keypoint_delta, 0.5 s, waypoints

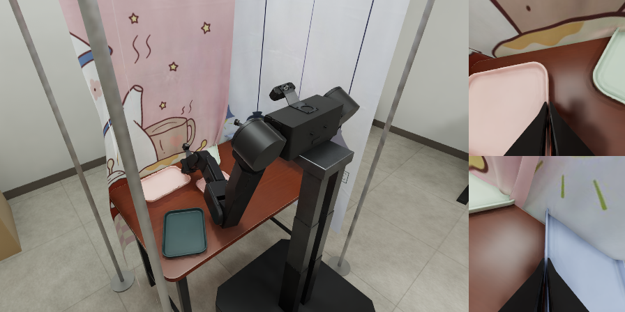R 32 845 1423, -56 70 44, 33 -30 89, 4. L -252 845 1105, -61 72 34, 71 30 64, 4. Camera 892, 0 56 83, 100 0 0

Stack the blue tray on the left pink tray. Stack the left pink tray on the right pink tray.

R502499501500500502497503495 L499494499492496497499498503
